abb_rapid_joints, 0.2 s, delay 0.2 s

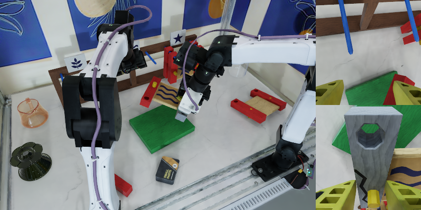R joints 44 93 79 -58 7 -96, 280 -72 148, 30 13 -94, 62 73 30, 33. L joints -27 110 110 -54 1 -20, 444 71 219, 50 -28 -82, -18 -96 21, 57. Camera -200 257 693, 65 -29 -70, -41 -91 0
T_ROB_R: MoveAbsJ [43.6,93.1,79.3,-57.8,6.8,-95.8], vmax, fine, tool0;
T_ROB_R: g_MoveTo 32.6;
T_ROB_L: MoveAbsJ [-27.1,110.4,110.2,-54.3,1.3,-19.6], vmax, fine, tool0;
T_ROB_L: g_MoveTo 57.2;

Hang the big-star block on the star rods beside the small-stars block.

T_ROB_R: MoveAbsJ [51.0,103.2,82.5,-63.5,13.1,-104.1], vmax, fine, tool0;
T_ROB_R: g_MoveTo 0.0;
T_ROB_L: MoveAbsJ [-27.2,111.0,110.4,-54.2,0.5,-20.0], vmax, fine, tool0;
T_ROB_L: g_MoveTo 57.5;
